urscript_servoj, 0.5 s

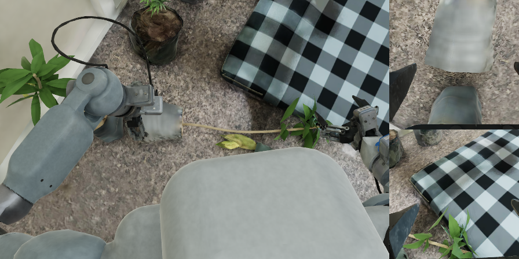R joints -122 50 42 115 34 -1 -7, 294 -323 228, 79 23 -57, 26 -97 -3, 101. L joints 46 -48 15 -102 29 33 71, 346 134 150, 2 -23 -97, -100 9 -4, 101. Camera 63 49 1371, 18 -3 -98, -14 -99 0
servoj([-2.1275, 0.8746, 0.7376, 2.0039, 0.5854, -0.0185, -0.1209]) # right
rq_move(0) # right
servoj([0.8074, -0.8377, 0.2551, -1.7765, 0.5132, 0.5707, 1.2441]) # left
rq_move(1) # left

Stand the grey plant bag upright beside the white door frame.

servoj([0.6131, -0.9738, 0.4675, -1.7143, 0.6807, 0.6752, 1.4215]) # left
rq_move(0) # left
